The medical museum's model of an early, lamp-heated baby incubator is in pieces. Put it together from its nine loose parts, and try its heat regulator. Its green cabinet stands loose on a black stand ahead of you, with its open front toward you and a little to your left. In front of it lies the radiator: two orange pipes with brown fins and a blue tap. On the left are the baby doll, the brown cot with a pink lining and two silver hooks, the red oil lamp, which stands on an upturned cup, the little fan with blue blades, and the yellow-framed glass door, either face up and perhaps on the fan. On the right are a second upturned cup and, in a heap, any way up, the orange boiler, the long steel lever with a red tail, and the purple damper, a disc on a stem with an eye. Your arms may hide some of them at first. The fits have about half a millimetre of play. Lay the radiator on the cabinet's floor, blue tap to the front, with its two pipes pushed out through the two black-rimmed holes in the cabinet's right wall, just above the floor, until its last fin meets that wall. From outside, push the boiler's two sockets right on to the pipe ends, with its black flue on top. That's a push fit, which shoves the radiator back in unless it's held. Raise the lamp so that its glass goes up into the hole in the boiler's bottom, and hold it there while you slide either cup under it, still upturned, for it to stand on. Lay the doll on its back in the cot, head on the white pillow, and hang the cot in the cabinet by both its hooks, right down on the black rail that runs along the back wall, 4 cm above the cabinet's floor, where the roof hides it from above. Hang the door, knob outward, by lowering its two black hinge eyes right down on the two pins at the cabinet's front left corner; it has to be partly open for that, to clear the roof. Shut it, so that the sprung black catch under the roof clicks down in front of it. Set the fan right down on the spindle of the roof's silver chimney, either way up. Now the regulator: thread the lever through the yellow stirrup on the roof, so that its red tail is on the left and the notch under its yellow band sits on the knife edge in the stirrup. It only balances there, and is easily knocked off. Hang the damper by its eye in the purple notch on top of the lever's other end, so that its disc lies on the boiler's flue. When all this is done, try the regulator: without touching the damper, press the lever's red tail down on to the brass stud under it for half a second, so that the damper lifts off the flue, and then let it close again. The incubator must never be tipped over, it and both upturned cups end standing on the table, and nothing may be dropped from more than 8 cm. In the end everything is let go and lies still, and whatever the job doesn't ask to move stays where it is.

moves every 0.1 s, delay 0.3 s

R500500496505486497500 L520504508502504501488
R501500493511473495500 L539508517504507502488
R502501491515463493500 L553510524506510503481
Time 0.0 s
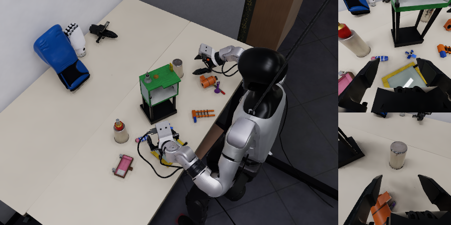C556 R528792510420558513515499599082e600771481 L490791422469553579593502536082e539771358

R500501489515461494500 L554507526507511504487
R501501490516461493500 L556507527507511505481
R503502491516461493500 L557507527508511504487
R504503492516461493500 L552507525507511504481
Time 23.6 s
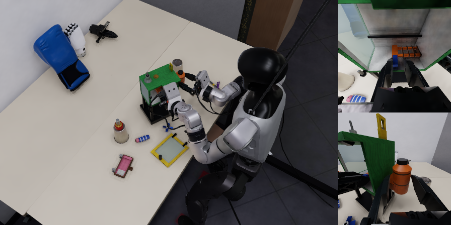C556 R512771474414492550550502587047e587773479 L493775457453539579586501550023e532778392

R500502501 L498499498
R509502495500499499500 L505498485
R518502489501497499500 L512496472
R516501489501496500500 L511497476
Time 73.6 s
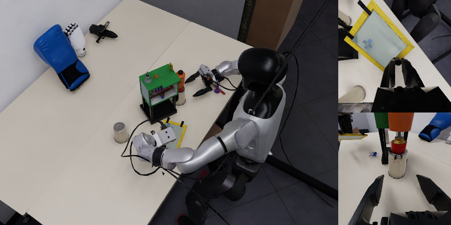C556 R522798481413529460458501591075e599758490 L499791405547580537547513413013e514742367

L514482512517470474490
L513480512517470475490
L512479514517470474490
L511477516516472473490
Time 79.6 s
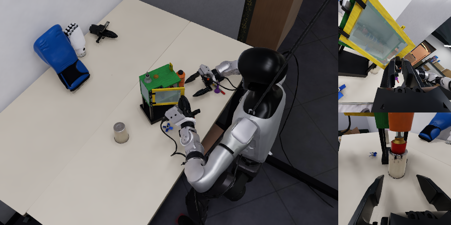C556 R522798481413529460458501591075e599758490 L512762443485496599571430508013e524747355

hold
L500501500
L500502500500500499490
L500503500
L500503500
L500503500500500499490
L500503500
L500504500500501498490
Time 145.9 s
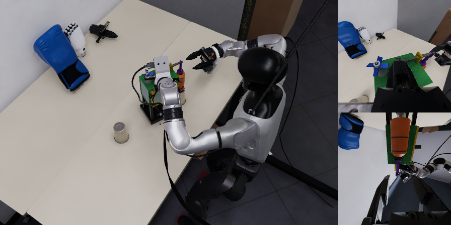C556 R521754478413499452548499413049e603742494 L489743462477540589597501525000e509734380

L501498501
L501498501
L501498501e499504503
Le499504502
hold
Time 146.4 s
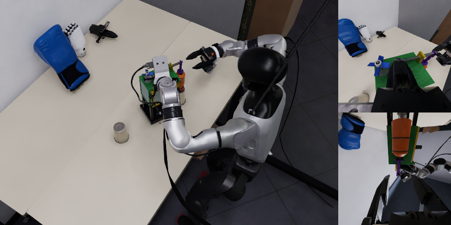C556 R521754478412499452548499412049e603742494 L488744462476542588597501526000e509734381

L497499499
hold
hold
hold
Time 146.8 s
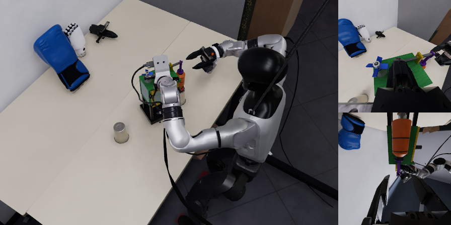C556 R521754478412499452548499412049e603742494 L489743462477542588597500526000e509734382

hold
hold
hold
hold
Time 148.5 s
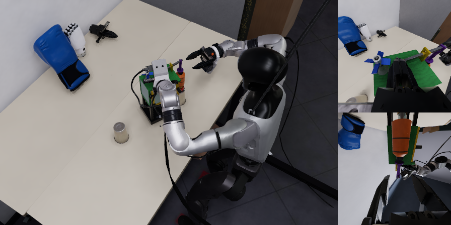C556 R521754478412499452548499412049e603742494 L488748462475541588596500527000e509737381

L501503499
L501503499
L501503499
L501503500
L501503500
L501503500
L501502500
L501502500
L500502500
L501502500
L501502500
L501500500
L501497500
L501495500
L501493500
L501491501
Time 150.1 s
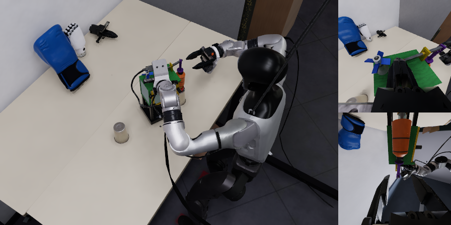C556 R521754478412499452548499412049e603742494 L488748462475541588596501527000e509737381

L501488501
L502483498503501500500
L503477494504501501500
L506476481508502502514
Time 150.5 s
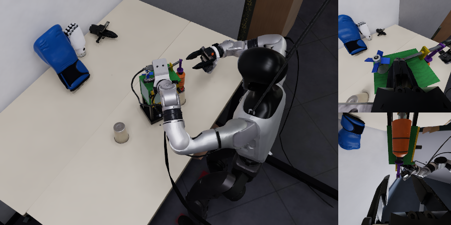C556 R521754478412499452548499412049e603742494 L488748461476544587596501527000e509736381

L509478473510502503506
L510481477511502503500
L511479484510504503510e509506478
L508480486509503503514e508505483
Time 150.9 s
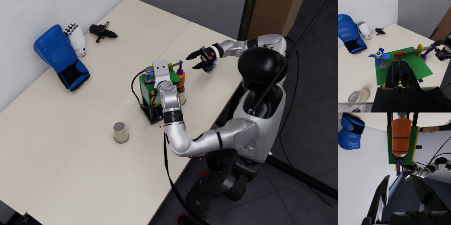C556 R521754478412499452548499412049e603742494 L489746456477544587597500526006e510735377

L504481484507502504509
L501482486506501505500
L500483493506501504500
L499485495505500503518
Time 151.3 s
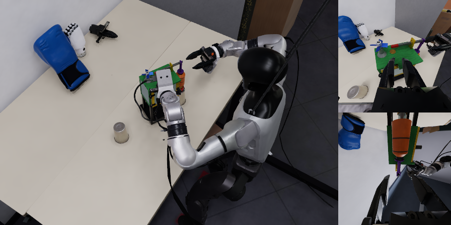C556 R521754478412499452548499412049e603742494 L493745448481539590598498522017e513737368

L499486494505500503518
L499487492504500502511
L499487493504500502500
L499487494504500503500
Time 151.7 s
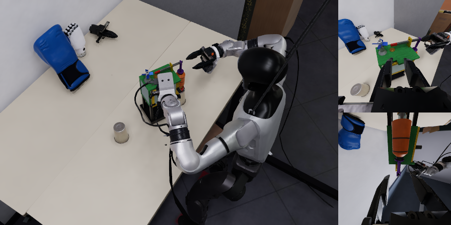C556 R521754478412499452548499412049e603742494 L494744445482538591598499520029e515736364

L499488495504500502500e503503495
L499487497505500502500e501503498
L498487500504500503500
L496489500503499503500
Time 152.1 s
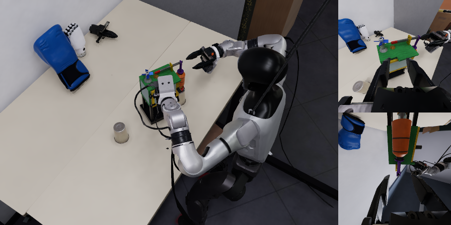C556 R521754478412499452548499412049e603742494 L495743442482538591598499519035e517736361

L496490500503499503500
L497490501504499502500
L496490501504499503500
L497492501503499502500
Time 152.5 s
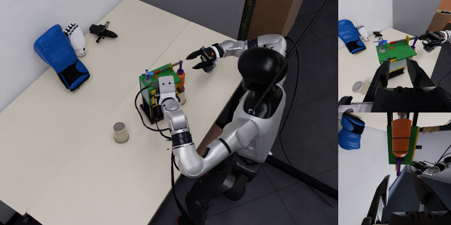C556 R521754478412499452548499412049e603742494 L495743442484537591598499518035e517737361

L498495500
L498498500
L499498500
hold
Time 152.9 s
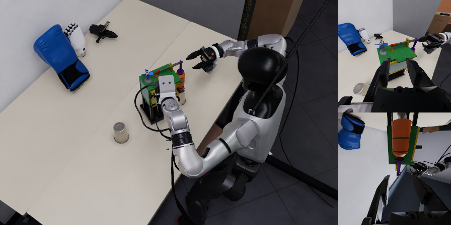C556 R521754478412499452548499412049e603742494 L495741442483534592598500518035e517737361

hold
hold
hold
hold
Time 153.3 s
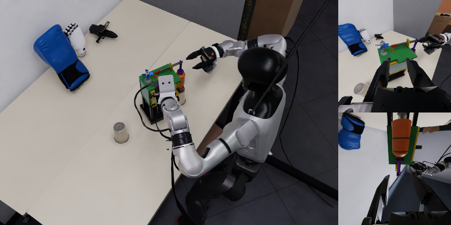C556 R521754478412499452548499412049e603742494 L494740442482534592598500519035e517737361

hold
hold
hold
hold
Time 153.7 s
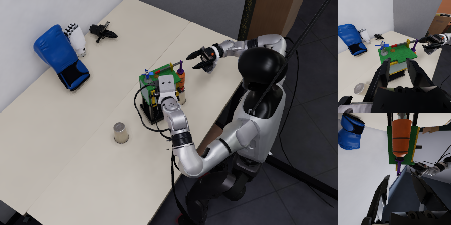C556 R521754478412499452548499412049e603742494 L494740442482534592598500519035e517736361

hold
hold
hold
hold
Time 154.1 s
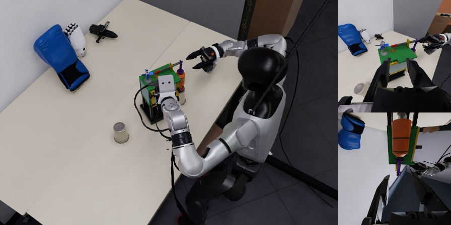C556 R521754478412499452548499412049e603742494 L494740442482534592598500519035e517736361

done
